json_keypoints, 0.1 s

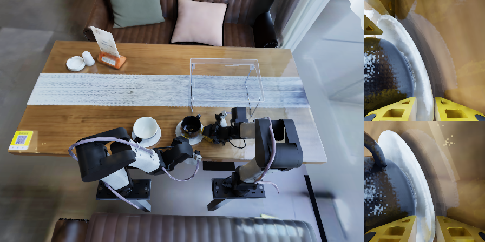R 232 -103 20, 22 77 -60, -19 -57 -80, 15. L 196 -12 20, 71 -35 -61, -54 29 -79, 14. Camera -152 22 873, 47 -3 -88, -1 -100 2
{"right": {"points": [206.1, -195.4, 92.1, 235.3, -92.9, 34.3, 228.8, -112.6, 6.5]}, "left": {"points": [110.6, 30.2, 93.0, 186.5, -7.1, 6.2, 204.8, -17.0, 33.2]}}

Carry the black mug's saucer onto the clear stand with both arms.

{"right": {"points": [205.9, -196.1, 92.6, 235.6, -94.8, 33.0, 229.0, -114.7, 5.8]}, "left": {"points": [110.7, 28.5, 94.1, 186.2, -9.6, 7.3, 204.6, -19.4, 34.4]}}
